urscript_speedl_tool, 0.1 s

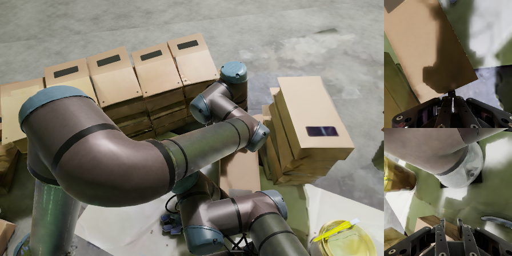R 130 795 240, 50 86 -1, -86 50 -12, 30. L 172 786 530, 18 98 -3, -83 17 53, 1. Camera 871, 0 81 58, 100 0 0

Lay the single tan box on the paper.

speedl(in_tool([0.004, 0.002, -0.002, 0.00, 0.00, 0.00]), a=5) # right
rq_move(168) # right
speedl(in_tool([0.002, 0.005, -0.005, 0.00, 0.00, 0.00]), a=5) # left
rq_move(254) # left
